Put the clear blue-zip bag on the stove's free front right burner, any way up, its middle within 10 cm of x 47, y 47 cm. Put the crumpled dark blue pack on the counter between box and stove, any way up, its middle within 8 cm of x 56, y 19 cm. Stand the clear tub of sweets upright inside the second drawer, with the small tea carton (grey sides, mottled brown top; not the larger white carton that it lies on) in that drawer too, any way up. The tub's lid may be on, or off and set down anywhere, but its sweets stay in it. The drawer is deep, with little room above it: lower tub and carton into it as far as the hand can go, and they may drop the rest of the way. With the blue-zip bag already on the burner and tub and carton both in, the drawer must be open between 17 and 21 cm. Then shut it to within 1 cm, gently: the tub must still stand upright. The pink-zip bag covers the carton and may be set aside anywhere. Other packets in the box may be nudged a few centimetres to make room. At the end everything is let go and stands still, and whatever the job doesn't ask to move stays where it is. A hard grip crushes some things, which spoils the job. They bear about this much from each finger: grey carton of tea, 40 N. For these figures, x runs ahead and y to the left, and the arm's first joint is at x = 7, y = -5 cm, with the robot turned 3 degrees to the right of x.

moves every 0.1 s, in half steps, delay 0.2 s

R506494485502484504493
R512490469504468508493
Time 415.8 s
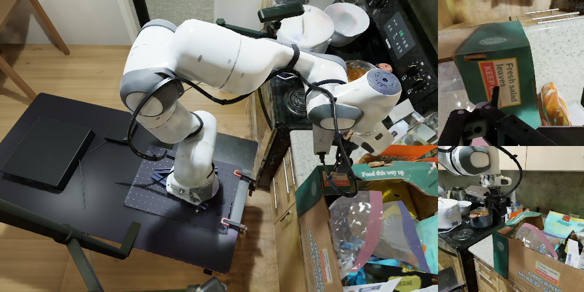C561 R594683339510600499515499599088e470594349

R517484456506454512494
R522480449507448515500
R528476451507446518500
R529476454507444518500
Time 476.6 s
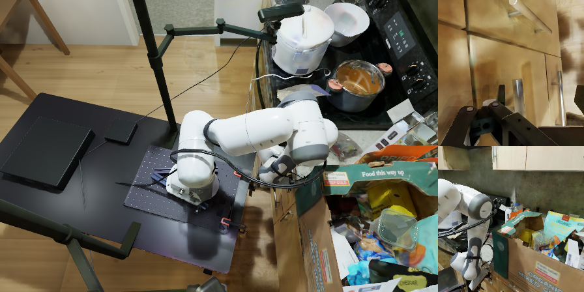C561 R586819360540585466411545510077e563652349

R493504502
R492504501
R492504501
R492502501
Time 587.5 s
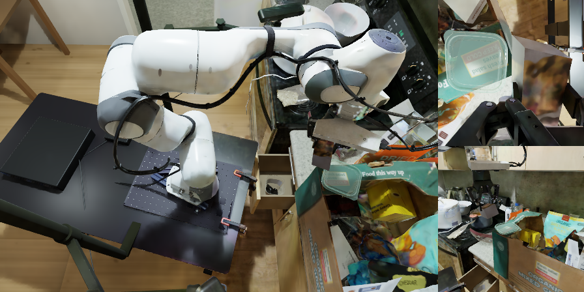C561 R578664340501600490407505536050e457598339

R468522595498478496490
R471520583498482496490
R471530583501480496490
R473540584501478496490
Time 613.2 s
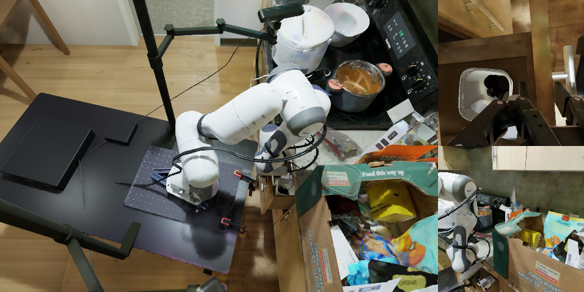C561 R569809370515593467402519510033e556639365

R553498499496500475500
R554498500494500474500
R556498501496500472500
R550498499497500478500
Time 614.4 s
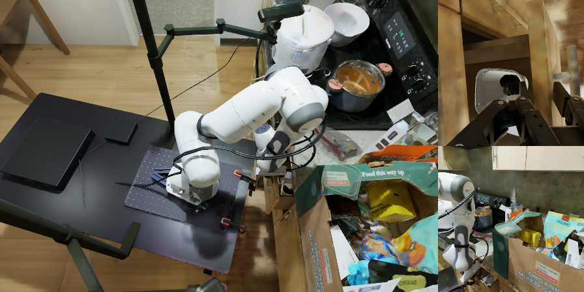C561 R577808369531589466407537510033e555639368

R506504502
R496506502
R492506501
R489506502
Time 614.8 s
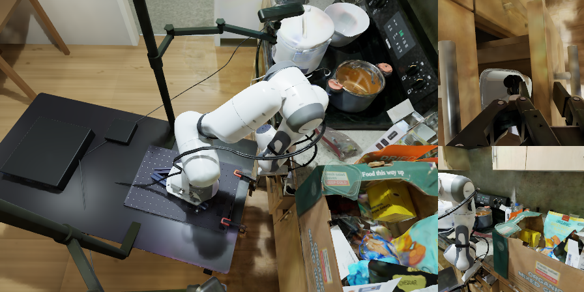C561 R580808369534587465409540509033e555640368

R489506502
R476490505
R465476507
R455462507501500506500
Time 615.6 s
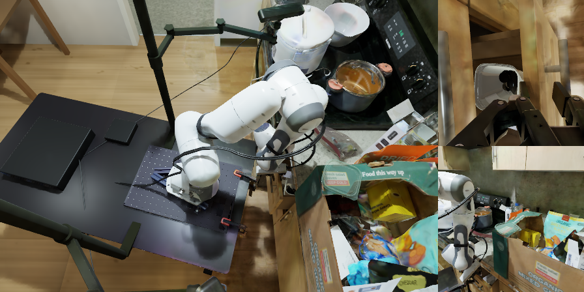C561 R577807372533588467408538509033e555638367

R414498496499500556500
R414520492501500553500
R416538493502500548500
R429540495503500537500
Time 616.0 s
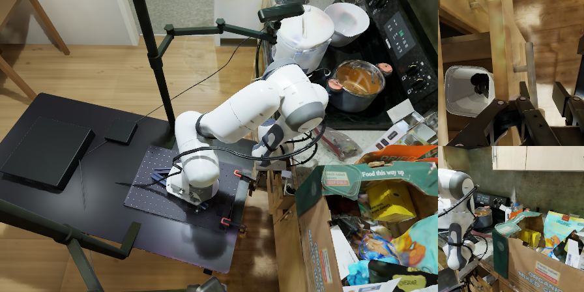C561 R568806373517592465403521510033e554636366

R448550497504500525500
R470554498504500515500
R481554499503500510500
R488542499502500507500
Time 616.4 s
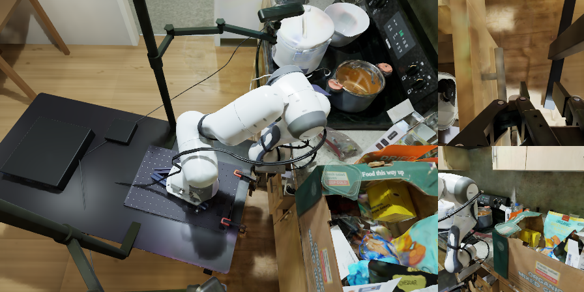C561 R559811371500593464401503510033e557641363

R491536496504500505500
R494530495
R495528494
R495526494
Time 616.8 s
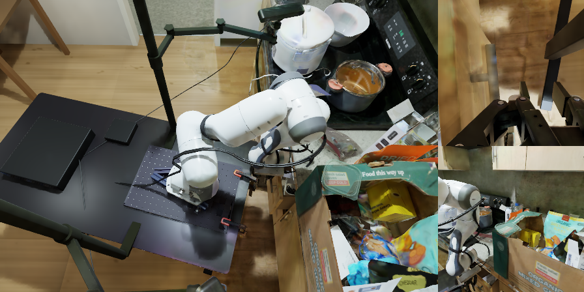C561 R558817371497593465401501510033e559647363

R494524495
R494524495
R492522494
R491518496
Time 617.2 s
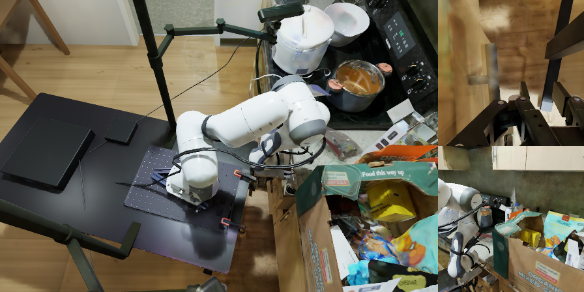C561 R559820371497594465400500509033e560650363

R491512496
R491508499
R494504498
R494502498
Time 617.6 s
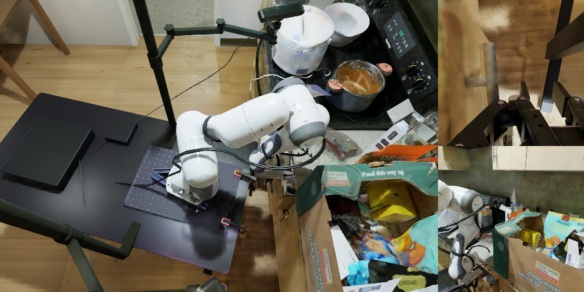C561 R558823370497594465400500509033e561653364

R492500497
R490500497
R491500496
R492498497
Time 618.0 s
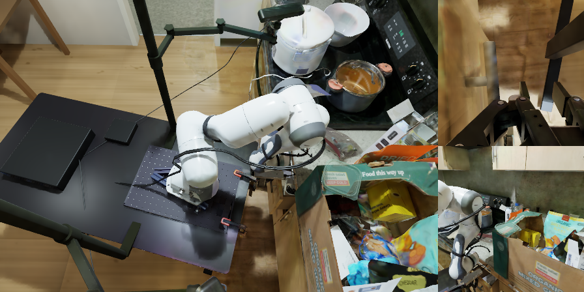C561 R559823370497594466400500510033e561653364

R493496500
R496496502
R497496500
R500496500
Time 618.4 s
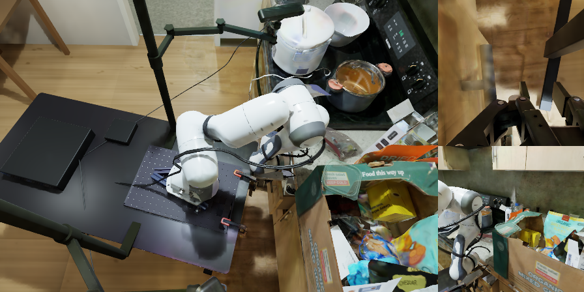C561 R558824370496594466401499510033e561653364

R501496498
R501496498
R501496498
R501496498
R501496498
R513498499501500496540
R526500499500500490540
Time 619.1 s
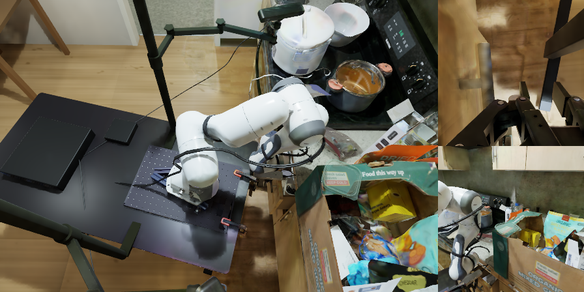C561 R557824370496594466400500510033e561653365

R537502500499500487540
R544506500499498484540
R550508502500498483534
R562510503500498480525
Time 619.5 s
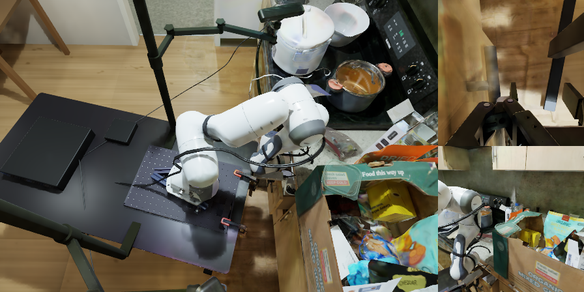C561 R559824369499594466401502511058e561653365

R572512503498498479516
R578514505498498479507
R580516506497498478500
R576518504497496478500
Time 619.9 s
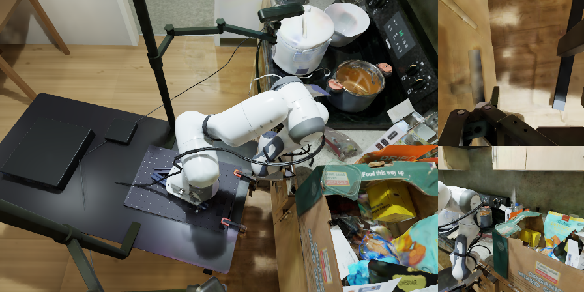C561 R562824369504594466401508511088e561653366

R572520503497496478500
R568520502497496480500
R560520502497498480500
R550518502496498485500
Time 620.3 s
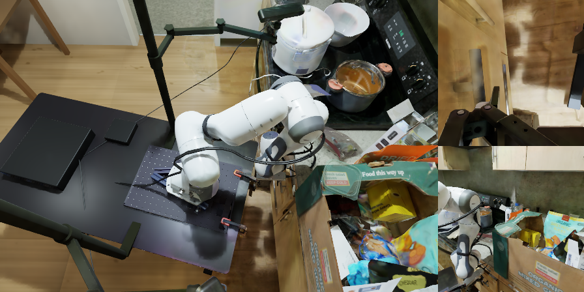C561 R568824369511594467402515511088e561654367

R549518501496498485500
R548516503495498486500
R550516502496496485500
R552518501496496485500
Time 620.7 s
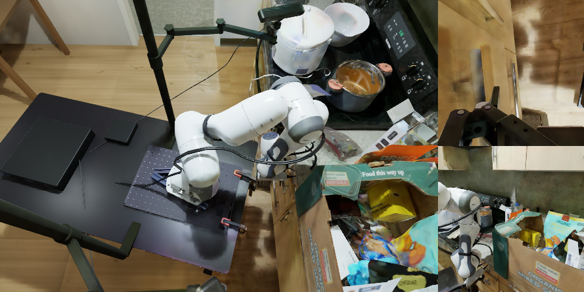C561 R572825369515593467403520511088e561654368

R549516501495496486500
R543516502495498489500
R538514503495498489500
R533514502496498492500
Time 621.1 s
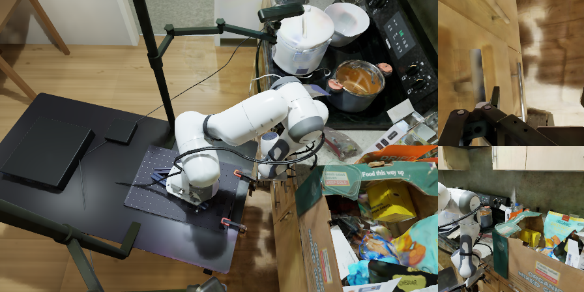C561 R575825369518593467403523511088e561655368

R530514502496496492500
R530514502496496492500
R528514503498496493500
R520512503
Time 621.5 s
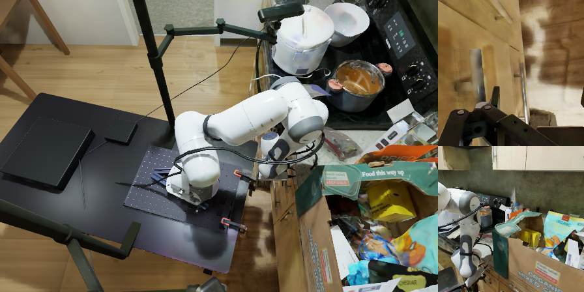C561 R576825369520592466404524511088e561656368

R513508502
R512504501
R512502501
R512500501
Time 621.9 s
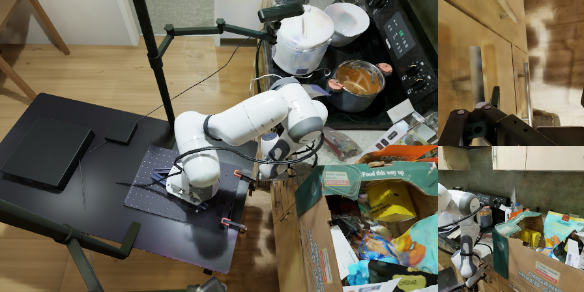C561 R578827369521591466404526510088e561657369

R512500501
R492480501499500504465
R472458504500500510465
R450438503500500517467
R426422503501500523477
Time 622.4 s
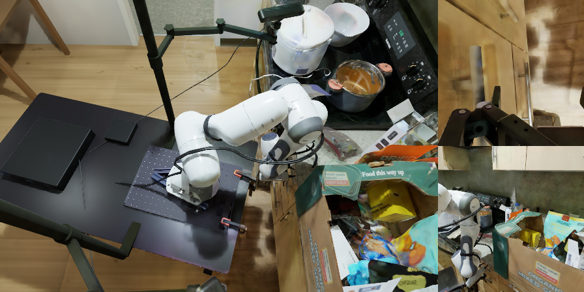C561 R578827370522591466404526509081e561656369

R427388501501500523487
R437358498501500518500
R450334498502500514500
R455364497502500511500
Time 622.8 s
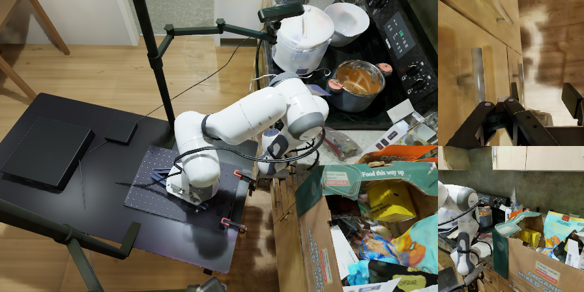C561 R575819370517592465403521509052e559649368

R455360494502500511500
R451358492502500511500
R451346492503500512500
R455330490506502512500
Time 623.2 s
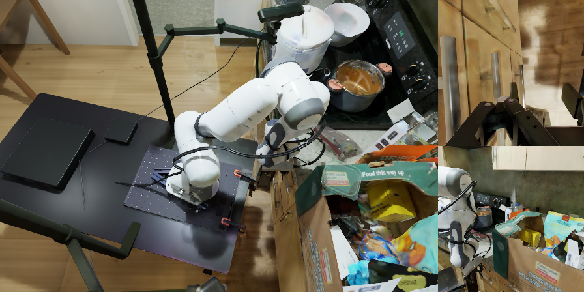C561 R575803371516592465403521509052e552634366

R458366487506502509500
R457360481507502508500
R455354480509502509500
R454338481512504511500
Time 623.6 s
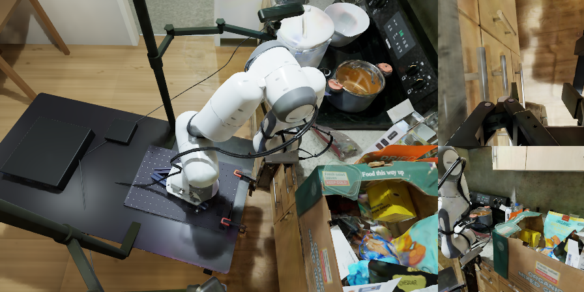C561 R574782372514593466402518511052e539616360

R460322481514504508500
R460362476509502504500
R460362471508500503500
R456360468506502505500
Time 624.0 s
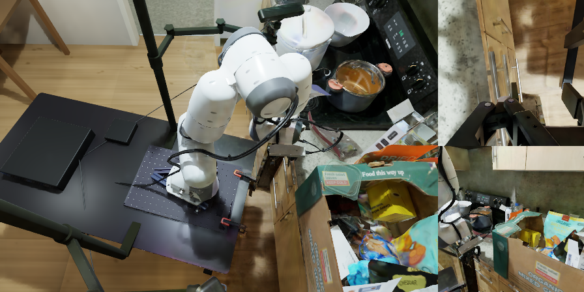C561 R574762373509595471402514516052e521602354

R460346471508502506500
R465330470510502503500
R464324474512502501500
R462326477512502501500
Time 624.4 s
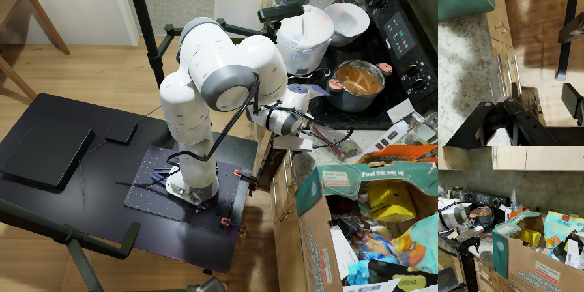C561 R573742371507597475403512519052e497594351

R461332479513502502500
R465336484515502503500
R469338488518502506500
R477342481520502507500
